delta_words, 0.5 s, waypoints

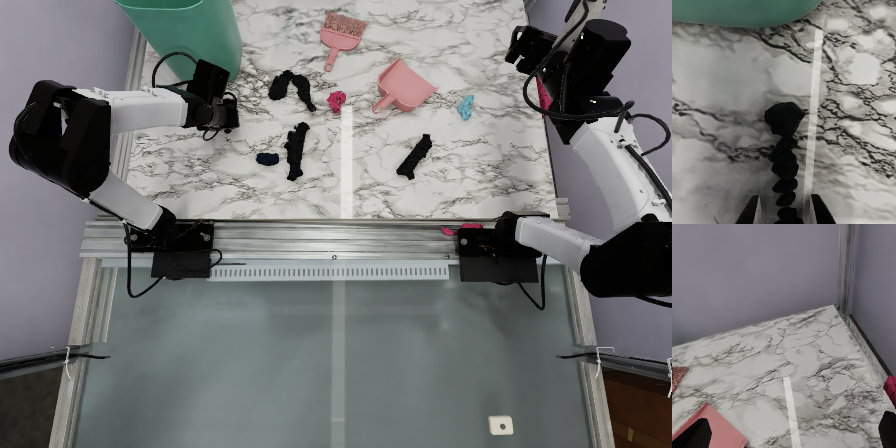R 410 560 519, 4 36 93, 97 22 -12, 94. L -289 797 484, -3 89 46, 100 -1 9, 27. Camera 812, 1 97 23, 100 -1 0

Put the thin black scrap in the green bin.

R right 0 L left 3 up 1 away 3 tipaway 1 ccw 1 close 13
